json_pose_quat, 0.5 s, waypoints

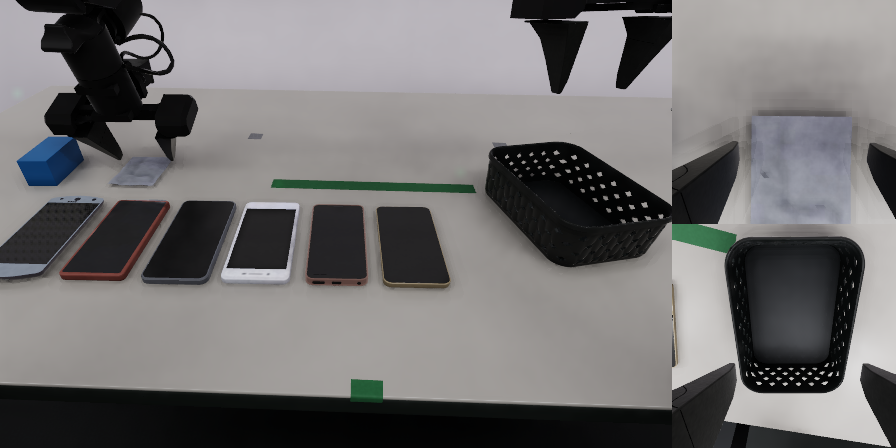R 355 -258 168, -14 -4 -99, 22 -98 1, 79. L 450 307 23, 32 0 -95, 0 -100 0, 78. Camera -100 10 302, 81 1 -59, 2 -100 1
{"right": {"position": [0.355, -0.258, 0.168], "rotation": [0.011, 0.991, 0.110, -0.071], "gripper": 0.079}, "left": {"position": [0.450, 0.307, 0.023], "rotation": [0.001, 0.987, 0.000, 0.163], "gripper": 0.078}}

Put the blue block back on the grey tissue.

{"right": {"position": [0.356, -0.258, 0.169], "rotation": [0.011, 0.991, 0.110, -0.070], "gripper": 0.080}, "left": {"position": [0.445, 0.340, 0.078], "rotation": [-0.001, 0.986, 0.000, 0.167], "gripper": 0.080}}
